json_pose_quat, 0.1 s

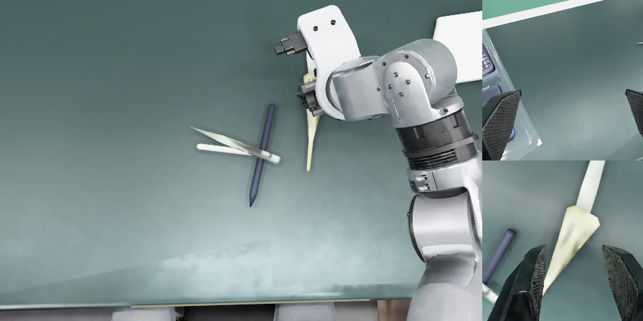R 330 -123 43, 25 9 -96, 35 -94 0, 42. L 164 280 180, 75 -30 -59, -36 -93 1, 82. Camera 150 -5 707, 14 -3 -99, -1 -100 3
{"right": {"position": [0.330, -0.123, 0.043], "rotation": [0.023, -0.975, -0.177, -0.134], "gripper": 0.042}, "left": {"position": [0.164, 0.280, 0.180], "rotation": [0.090, 0.876, -0.159, 0.446], "gripper": 0.082}}

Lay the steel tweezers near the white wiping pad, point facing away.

{"right": {"position": [0.318, -0.112, 0.044], "rotation": [0.045, -0.949, -0.274, -0.148], "gripper": 0.030}}
